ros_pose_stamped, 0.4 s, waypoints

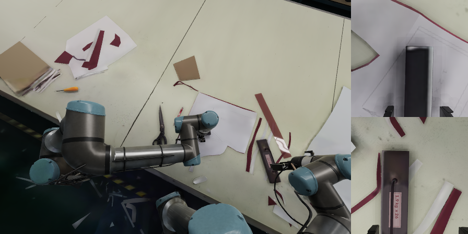R 511 -668 160, 0 0 -100, -56 83 0, 88. L 520 -240 29, 0 0 -100, 87 50 0, 55. Camera 294 -178 920, 28 13 -95, 42 -91 0
right_pose: {position: {x: 0.5113, y: -0.6676, z: 0.1599}, orientation: {x: -0.292, y: 0.956, z: 0.001, w: 0.002}}
right_gripper: {position: 0.0876}
left_pose: {position: {x: 0.5199, y: -0.2404, z: 0.0293}, orientation: {x: 0.500, y: 0.866, z: -0.001, w: 0.001}}
left_gripper: {position: 0.0554}

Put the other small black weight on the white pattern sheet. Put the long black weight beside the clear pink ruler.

right_pose: {position: {x: 0.5104, y: -0.6670, z: 0.1602}, orientation: {x: -0.292, y: 0.956, z: 0.002, w: 0.002}}
left_pose: {position: {x: 0.5192, y: -0.2393, z: 0.0448}, orientation: {x: 0.500, y: 0.866, z: -0.001, w: 0.001}}
left_gripper: {position: 0.0562}
